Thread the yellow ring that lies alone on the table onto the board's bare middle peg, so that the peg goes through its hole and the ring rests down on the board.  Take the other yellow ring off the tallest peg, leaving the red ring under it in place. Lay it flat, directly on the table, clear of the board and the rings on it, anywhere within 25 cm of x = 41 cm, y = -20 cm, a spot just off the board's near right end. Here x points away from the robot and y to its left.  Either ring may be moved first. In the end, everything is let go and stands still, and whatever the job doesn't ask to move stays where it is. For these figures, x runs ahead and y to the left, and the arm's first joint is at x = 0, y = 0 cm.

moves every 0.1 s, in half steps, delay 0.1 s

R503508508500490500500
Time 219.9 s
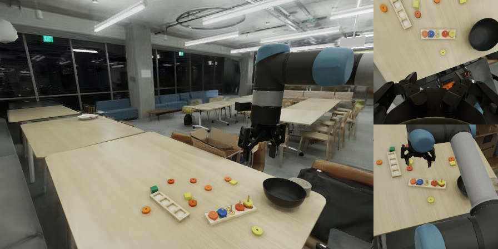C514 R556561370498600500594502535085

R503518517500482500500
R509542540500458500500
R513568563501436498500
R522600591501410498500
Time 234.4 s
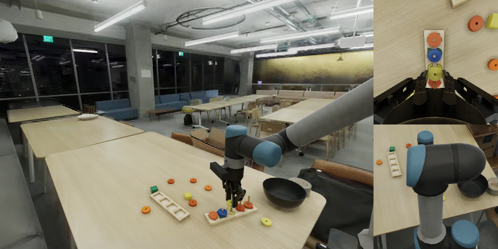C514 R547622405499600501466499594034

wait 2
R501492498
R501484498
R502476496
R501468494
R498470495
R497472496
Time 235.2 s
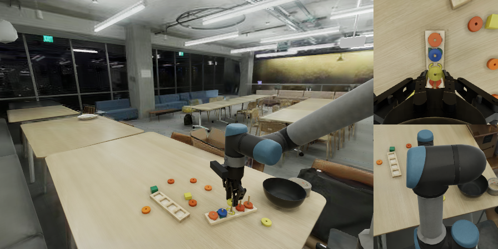C514 R547620404500600500466499594034

R499484497
R502496501
R502504501
R503510504
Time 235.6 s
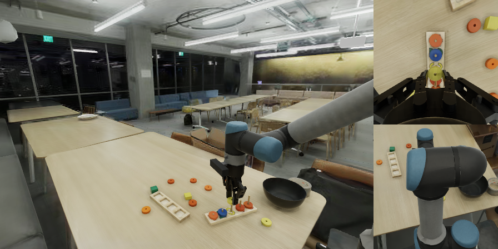C514 R547618404500600500466499594034

R504510502
R504510502
R503506499
R503504499
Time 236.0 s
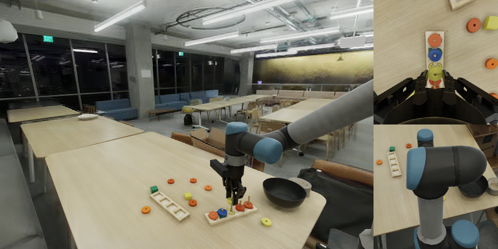C514 R547619404499600501466499594034

R503504499
R504502497
R504502497
hold
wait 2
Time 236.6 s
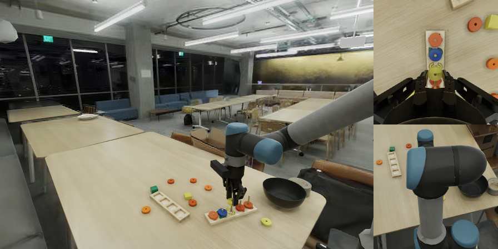C514 R547620404500600501466499594034

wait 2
R500500500
hold
R500504500
R500506500
R500506500
R500508500
R500508500
R500508500
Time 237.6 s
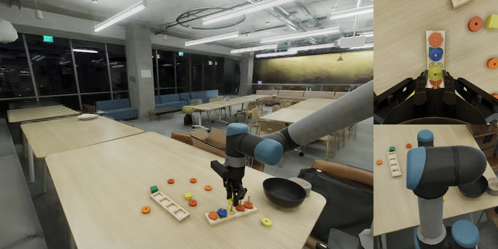C514 R547620404499600501466499594034

R500510500
R499510502
R499510502
R499510502
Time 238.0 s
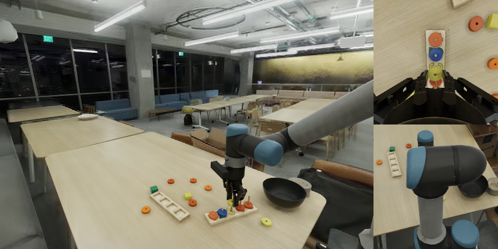C514 R547621404499600501466499594034

R500510500
R500508500
R500510500
R500510500
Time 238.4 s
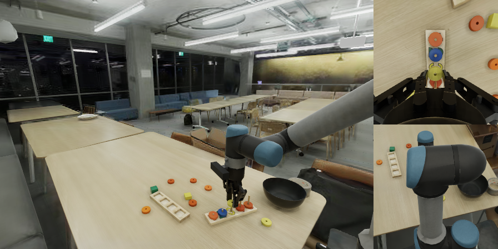C514 R547622404499600501466499594034

R500508500
R500510500
R500510500
R500510500
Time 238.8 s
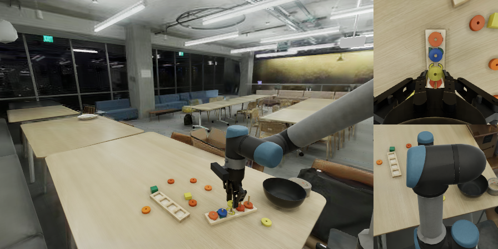C514 R547622404499600501466499594034

R500508500
R500506500
R500504500
hold
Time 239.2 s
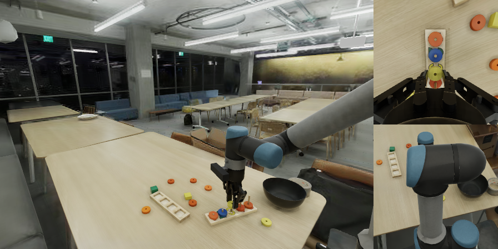C514 R547623404499600501466499594034

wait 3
R500510500
R500518500
R500528500
R500534500
R500530500
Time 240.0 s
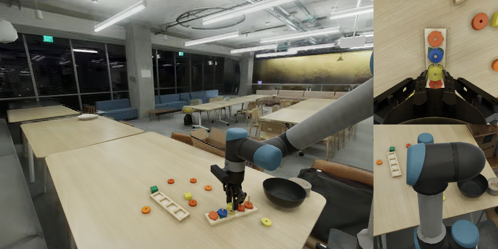C514 R547625404500600501466499594034

R500526500
R500518500
R500510500
R500506500
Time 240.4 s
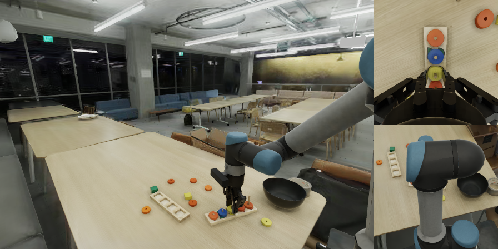C514 R547629404500600501466499594034

hold
hold
hold
hold
R500498500500500500522
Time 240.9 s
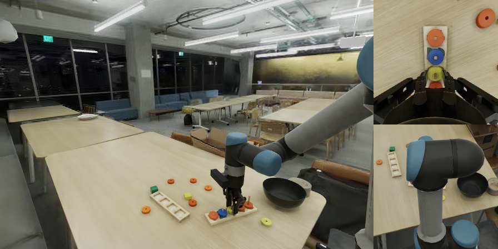C514 R547629404500600501466499594034

R500498500500500500522
R500498500500500500522
R500498500500500500522
R500484500500500500515
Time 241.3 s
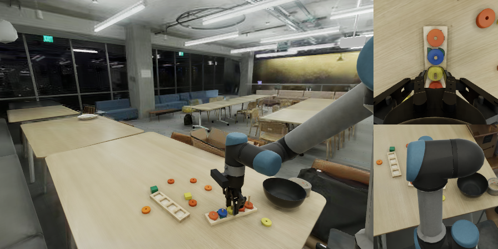C514 R547629404500600501466499594048

R499472502
R499434502
R500400504
R525370512
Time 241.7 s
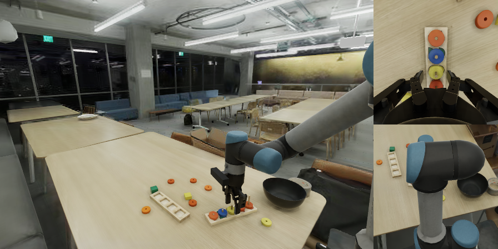C514 R547626404500600500466500594055

R549348522
R567360527
R577378529
R567408527
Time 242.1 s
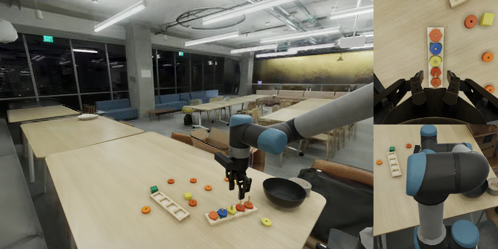C514 R552611406500600500466500594055

R554434522
R535458515
R520474510
R510484507
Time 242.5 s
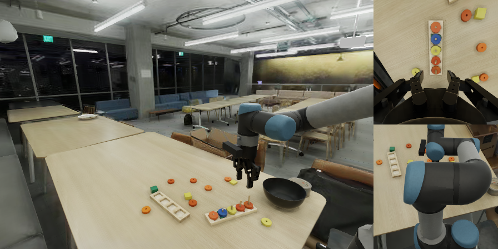C514 R559602408500600500466500594055

R502490505
R500492504
R498494504
R499496502
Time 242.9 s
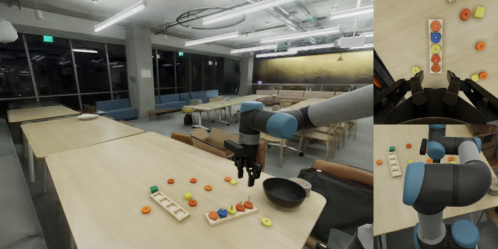C514 R560601408500600500466500594055

hold
hold
hold
hold
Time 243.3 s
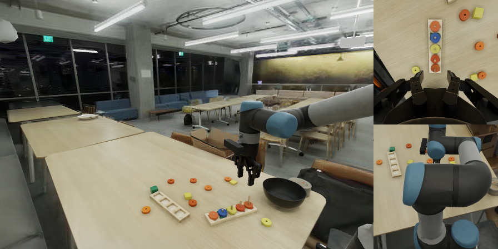C514 R560600409499600501466499594055

hold
hold
hold
hold
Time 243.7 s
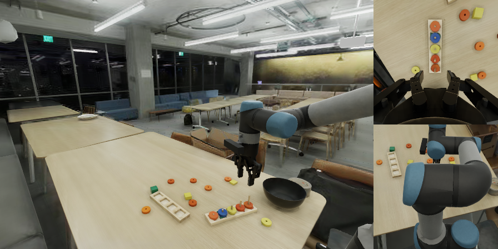C514 R560600409499600501466499594055

hold
hold
hold
hold
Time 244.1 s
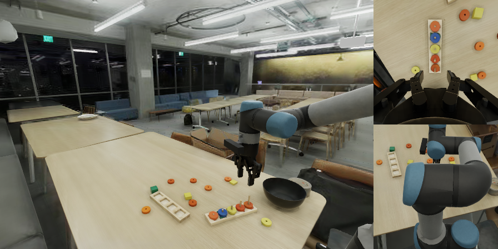C514 R560600409499600501466499594055

hold
hold
hold
hold
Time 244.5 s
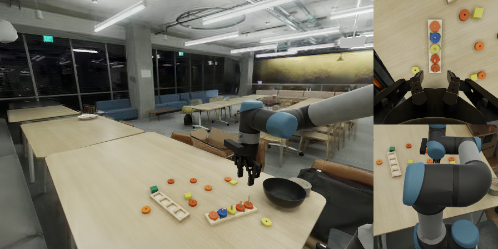C514 R560600409499600501466499594055

done
